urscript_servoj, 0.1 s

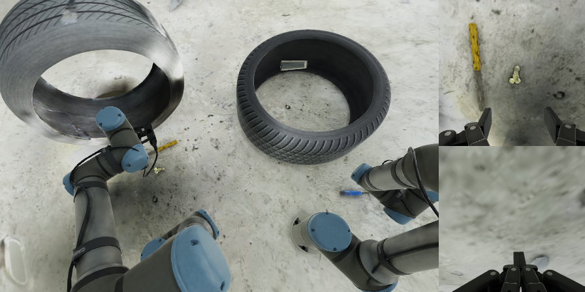R joints -145 -111 -145 22 91 -183, 174 -742 29, 34 -44 -83, 78 62 0, 1. L joints -64 -76 -127 -65 96 100, 376 341 171, -2 8 -100, -96 -28 0, 70. Camera 12 2 994, 40 2 -92, -14 -99 -9
servoj([-2.5295, -1.9418, -2.5297, 0.3766, 1.5841, -3.1888]) # right
rq_move(253) # right
servoj([-1.1143, -1.3324, -2.2194, -1.1273, 1.6711, 1.7494]) # left
rq_move(52) # left

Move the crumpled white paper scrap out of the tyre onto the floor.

servoj([-2.5124, -1.8236, -2.4378, 0.0275, 1.5747, -3.1747]) # right
rq_move(132) # right
rq_move(51) # left
